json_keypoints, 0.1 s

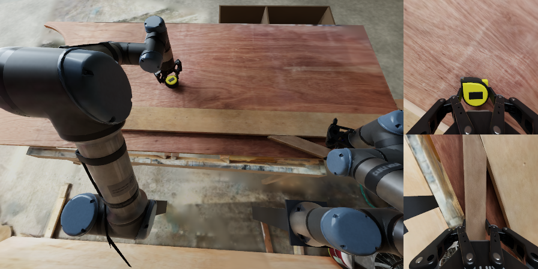R 280 -505 16, 0 0 -100, 94 -35 0, 51. L 639 226 26, 1 -1 -100, 63 -78 1, 69. Camera 50 14 765, 37 5 -93, 5 -100 -3
{"right": {"points": [280.5, -504.8, 135.9, 246.7, -492.4, 16.1, 313.1, -517.5, 15.8]}, "left": {"points": [637.8, 226.9, 145.8, 666.6, 191.6, 26.2, 610.8, 261.0, 25.4]}}

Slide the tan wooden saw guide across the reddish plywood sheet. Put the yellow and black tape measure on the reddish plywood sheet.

{"right": {"points": [279.6, -504.8, 140.8, 264.7, -499.5, 20.9, 293.3, -510.4, 20.7]}, "left": {"points": [638.0, 226.9, 148.5, 652.9, 207.4, 28.6, 622.7, 245.1, 28.4]}}
